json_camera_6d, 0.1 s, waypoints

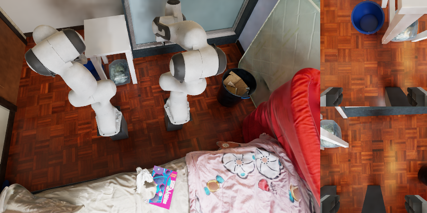R 70 -428 1187, 0 45 89, 99 -14 8, 78. L -602 -280 1256, -1 41 91, 98 -16 8, 78. Camera 1188, 0 -43 -90
{"right": {"position": [0.070, -0.428, 1.187], "rotation": [-0.162, -0.881, 0.444, 0.987, -0.144, 0.075], "gripper": 0.078}, "left": {"position": [-0.602, -0.280, 1.256], "rotation": [-0.181, -0.897, 0.403, 0.983, -0.162, 0.083], "gripper": 0.078}}

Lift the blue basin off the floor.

{"right": {"position": [0.070, -0.428, 1.187], "rotation": [-0.162, -0.881, 0.444, 0.987, -0.144, 0.075], "gripper": 0.078}, "left": {"position": [-0.632, -0.267, 1.283], "rotation": [-0.148, -0.888, 0.435, 0.989, -0.124, 0.081], "gripper": 0.078}}
